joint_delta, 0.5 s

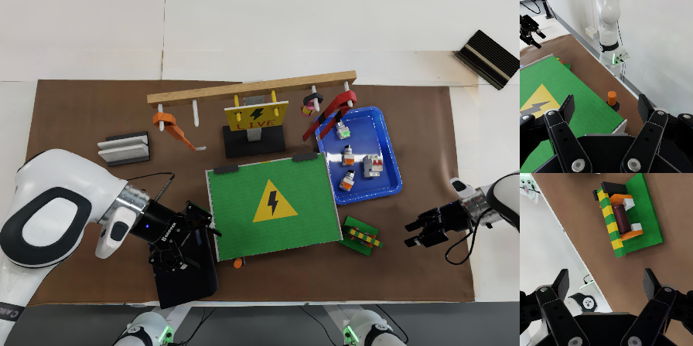R joints -27 2 5 -123 22 84 -67, 370 -440 143, -45 58 -68, 44 -52 -73, 79. L joints -38 -10 23 -122 -52 85 121, 362 119 317, -48 -73 -48, -83 56 -3, 80. Camera 454 18 866, 15 -2 -99, 0 -100 2

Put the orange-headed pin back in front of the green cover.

R500500500500500500500501 L498505506509521484493499
